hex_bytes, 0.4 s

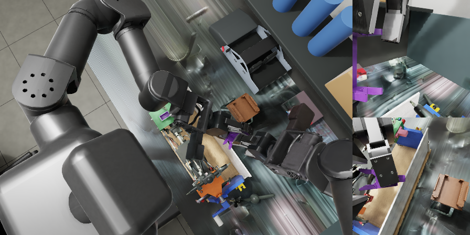R 191 711 55, -35 93 16, 75 37 -55, 46. L 200 761 91, 85 43 -30, -46 89 -3, 85. Camera 1026, 0 98 19, 100 0 0

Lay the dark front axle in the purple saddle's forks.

7DA85E6787F57F98048D5800800800800800800973
